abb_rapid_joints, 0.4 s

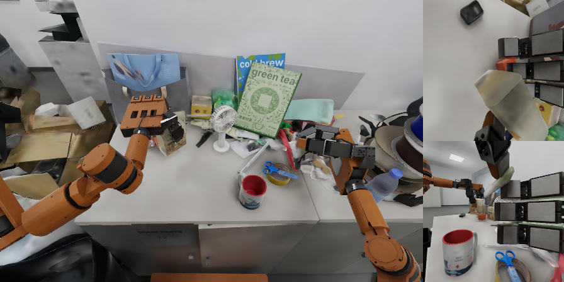R joints 80 -104 -74 -115 34 19 34, 489 -248 234, 5 100 -3, -59 5 81, 11, tips -134 -61 123, -116 -78 115, -87 -99 113, -67 -125 102. L joints -127 -76 -34 108 39 -74 113, 605 150 137, -10 -19 -98, 63 75 -21, 21, tips -136 58 129, -147 117 117, -102 123 113, -63 131 104. Torso joints 607. Base. Head 0 46. Camera 85 1 656, 69 0 -72, 1 -100 1
T_ROB_R: MoveAbsJ [80.3,-103.8,-73.6,-115.1,34.1,19.3,34.3], vmax, fine, tool0;
T_ROB_R: g_MoveTo 11.0;
T_ROB_R: Set_thumb [-134.3,-60.6,123.3];
T_ROB_R: Set_index [-115.6,-77.7,114.7];
T_ROB_R: Set_middle [-86.6,-98.8,113.2];
T_ROB_R: Set_ring [-67.2,-125.4,102.0];
T_ROB_L: MoveAbsJ [-127.4,-76.3,-33.8,107.7,39.3,-73.6,112.9], vmax, fine, tool0;
T_ROB_L: g_MoveTo 21.4;
T_ROB_L: Set_thumb [-136.3,58.5,129.0];
T_ROB_L: Set_index [-147.0,116.5,116.9];
T_ROB_L: Set_middle [-101.8,122.6,112.9];
T_ROB_L: Set_ring [-62.7,131.3,104.3];
Set_torso [607.4];
Set_base [0.0,0.0,0.0];
Set_head [0.0,46.0];

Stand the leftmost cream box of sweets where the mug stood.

T_ROB_R: g_MoveTo 10.0;
T_ROB_R: Set_thumb [-134.1,-60.8,123.1];
T_ROB_R: Set_index [-115.8,-77.8,114.7];
T_ROB_R: Set_middle [-87.1,-99.3,113.4];
T_ROB_R: Set_ring [-67.7,-125.9,102.2];
T_ROB_L: MoveAbsJ [-106.6,-94.3,-50.9,105.4,55.0,-54.3,127.6], vmax, fine, tool0;
T_ROB_L: g_MoveTo 19.5;
T_ROB_L: Set_index [-147.4,116.8,116.6];
T_ROB_L: Set_middle [-102.0,122.7,113.0];
T_ROB_L: Set_ring [-62.5,131.0,104.2];
Set_base [0.0,0.0,-0.2];
Set_head [0.0,45.9];
